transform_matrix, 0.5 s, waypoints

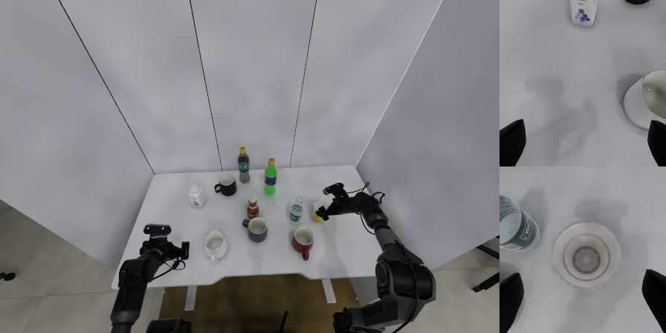R 382 -309 130, 45 22 -86, 41 -91 -2, 99. L 228 305 194, 62 -1 -78, -7 -100 -4, 99. Camera -77 25 891, 69 -1 -72, -4 -100 -3
right matrix: 0.792 0.408 0.455 0.382 0.342 -0.913 0.222 -0.309 0.506 -0.020 -0.862 0.130; gripper: 0.099
left matrix: 0.779 -0.066 0.624 0.228 -0.074 -0.997 -0.013 0.305 0.623 -0.036 -0.781 0.194; gripper: 0.099

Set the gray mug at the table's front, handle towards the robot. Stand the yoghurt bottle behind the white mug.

right matrix: 0.916 0.154 0.370 0.313 0.155 -0.988 0.029 -0.152 0.370 0.031 -0.928 0.164
left matrix: 0.823 -0.341 0.455 0.372 -0.297 -0.940 -0.167 0.313 0.484 0.003 -0.875 0.178; gripper: 0.100
